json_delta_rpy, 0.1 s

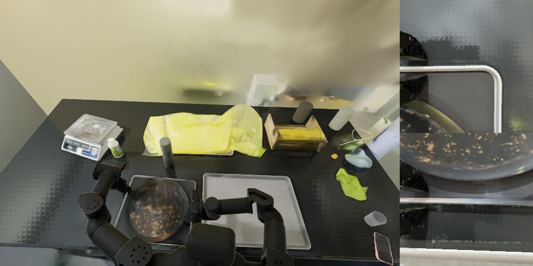R 264 93 15, -9 10 -99, 1 -99 -10, 23. L 428 559 16, 9 -10 -99, 1 -99 11, 22. Camera -42 39 1235, 65 4 -76, 9 -100 2

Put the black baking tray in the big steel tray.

{"right": {"position": {"x": 0.0, "y": 0.4, "z": 0.2}, "grip": 0.00}, "left": {"position": {"x": -0.2, "y": 0.3, "z": -0.1}, "rotation": {"roll": 0.1, "pitch": 0.0, "yaw": 0.0}, "grip": 0.00}}
